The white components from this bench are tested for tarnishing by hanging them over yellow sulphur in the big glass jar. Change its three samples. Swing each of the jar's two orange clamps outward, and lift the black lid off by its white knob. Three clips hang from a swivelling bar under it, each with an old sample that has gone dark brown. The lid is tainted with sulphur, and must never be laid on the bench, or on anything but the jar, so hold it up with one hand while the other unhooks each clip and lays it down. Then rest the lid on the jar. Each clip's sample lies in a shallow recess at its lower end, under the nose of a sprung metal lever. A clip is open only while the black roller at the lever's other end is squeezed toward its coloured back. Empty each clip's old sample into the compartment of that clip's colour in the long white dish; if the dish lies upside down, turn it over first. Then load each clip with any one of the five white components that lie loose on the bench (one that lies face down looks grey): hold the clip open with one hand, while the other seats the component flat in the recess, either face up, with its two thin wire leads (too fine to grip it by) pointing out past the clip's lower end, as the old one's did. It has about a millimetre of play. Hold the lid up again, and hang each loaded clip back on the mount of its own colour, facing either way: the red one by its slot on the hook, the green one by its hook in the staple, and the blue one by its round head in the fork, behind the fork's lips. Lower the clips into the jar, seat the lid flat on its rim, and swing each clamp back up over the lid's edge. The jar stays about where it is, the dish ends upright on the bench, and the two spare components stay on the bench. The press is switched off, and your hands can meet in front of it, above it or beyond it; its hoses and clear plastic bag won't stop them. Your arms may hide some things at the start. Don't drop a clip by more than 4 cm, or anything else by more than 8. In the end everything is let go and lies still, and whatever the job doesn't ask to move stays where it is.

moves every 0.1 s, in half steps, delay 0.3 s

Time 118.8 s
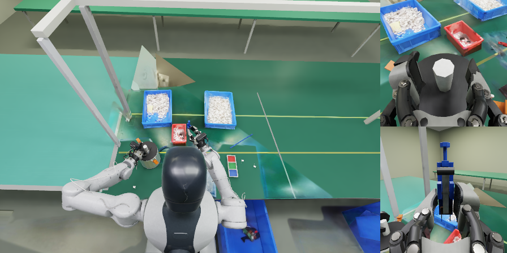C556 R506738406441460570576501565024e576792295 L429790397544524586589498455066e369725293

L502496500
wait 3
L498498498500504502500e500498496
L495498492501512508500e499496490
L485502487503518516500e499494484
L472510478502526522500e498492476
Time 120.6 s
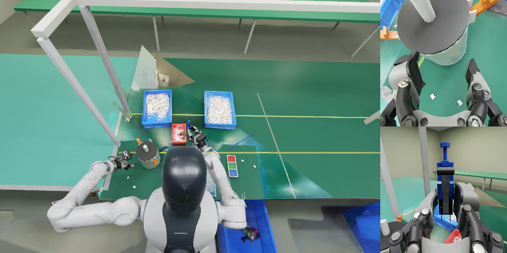C556 R506738406441460570576501565024e576792295 L409802370561561551552519416066e367723271

hold
hold
hold
L499516494494504505500e499496510
L500558480486514523500e497488538
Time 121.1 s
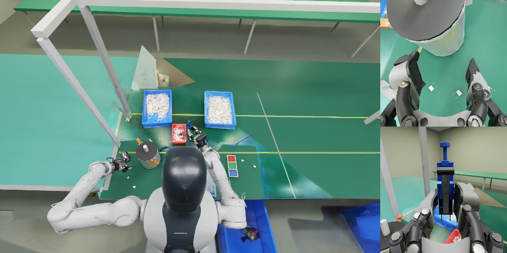C556 R506738406441460570576501565024e576792295 L406805368559565549549519415066e368723271

L496606460476530546500e496478573
L483636441468544565500e503474602
L462640435467554577500e513476621
L441624443473560581500e524478630
L429592464483562578500e535482625
L433564486488560569500e542492611
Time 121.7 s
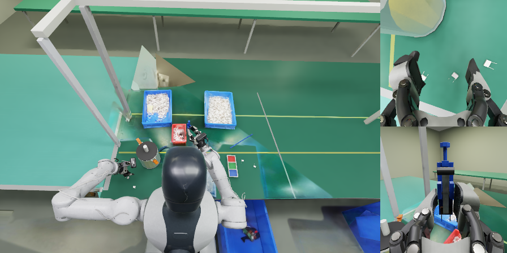C556 R506738406441460570576501565024e576792295 L402827359538590523521516404066e368720285

L449542496493548553500e540498587
L472524504497530530500e527502554
L490510499497514512500e512502521
L498504498
hold
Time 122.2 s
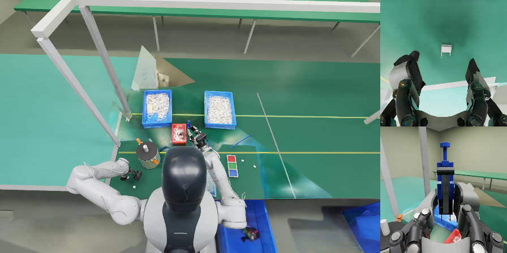C556 R506738406441460570576501565024e576792295 L387845354486599507469502405066e375717311

hold
hold
hold
L500500500500500500464
L500500500500500500464
L500500500500500500476
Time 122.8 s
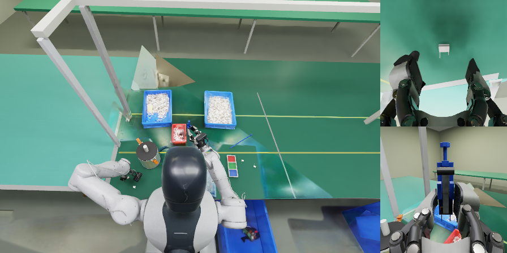C556 R506738406441460570576501565024e576792295 L386846353483598506465500406066e377717313

L500500500500500500494
hold
hold
hold
L500506500
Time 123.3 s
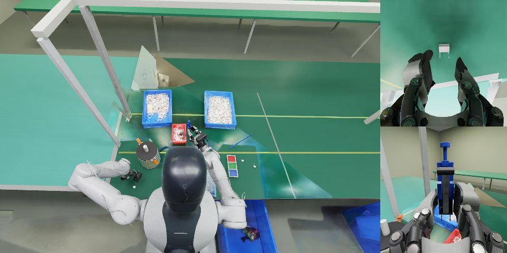C556 R506738406441460570576501565024e576792295 L386846353483598506465500406031e377717314

L500510500
L500512500
L502512500
L502512498
L502510498
L502510498
L502510500
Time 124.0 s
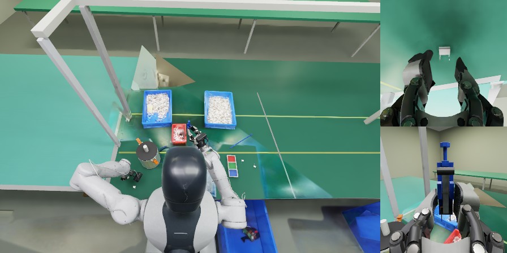C556 R506738406441460570576501565024e576792295 L386849354483598506465500406031e378718315

L502510498
L502510500
L502510500
L502510500
L502510498
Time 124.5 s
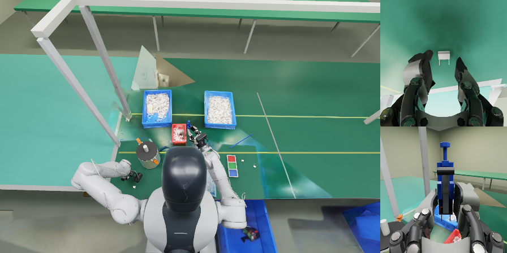C556 R506738406441460570576501565024e576792295 L386851353483598506465500406031e378720316

L502510498
L502506498
hold
L502502498502500498470
L502502498502500498470
